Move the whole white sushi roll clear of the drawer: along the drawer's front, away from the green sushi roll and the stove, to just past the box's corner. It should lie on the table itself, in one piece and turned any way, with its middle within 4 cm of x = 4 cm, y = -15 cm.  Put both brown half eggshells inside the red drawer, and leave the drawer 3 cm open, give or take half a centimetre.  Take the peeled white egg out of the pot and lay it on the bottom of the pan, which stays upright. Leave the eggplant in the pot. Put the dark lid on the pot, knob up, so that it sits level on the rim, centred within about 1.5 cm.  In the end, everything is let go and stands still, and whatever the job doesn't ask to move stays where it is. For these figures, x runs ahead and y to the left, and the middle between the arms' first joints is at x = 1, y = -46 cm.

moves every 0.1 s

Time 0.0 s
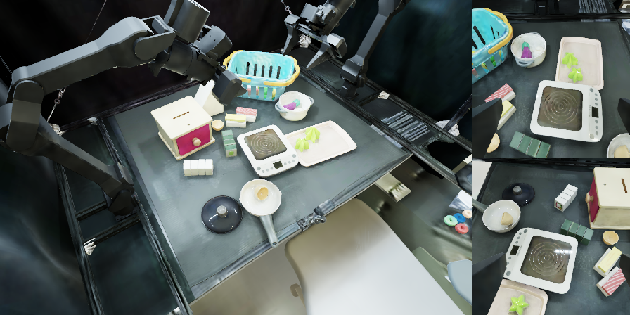C551 R542600417441566454439500579086 L502596389567562541553499415087

L495512496503509508500
L491523491506517516500
L486533487508525523500
L484537485509528526500
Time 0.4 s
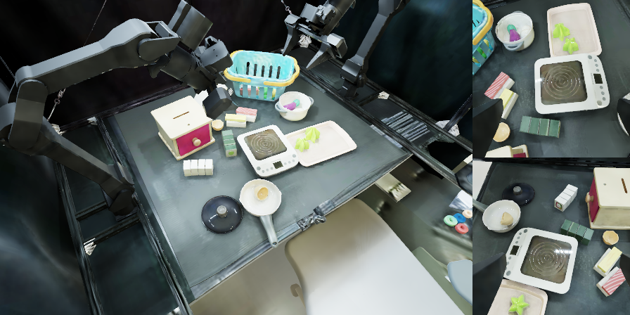C551 R542600417441566454439500579086 L498606386560574530528515405086

L483539485509530527500
L484539485509530527500
L483539486510530527500
L482538486510530527500
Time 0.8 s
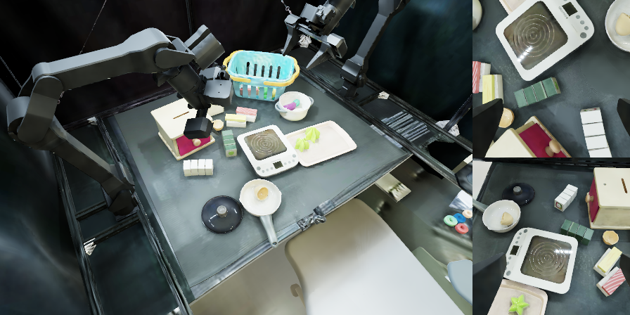C551 R542600417441566454439500579086 L491621380539590518479528406086

L482538486510530527500
L483537486509530527500
L483538486509529527500
L483537487510529527500
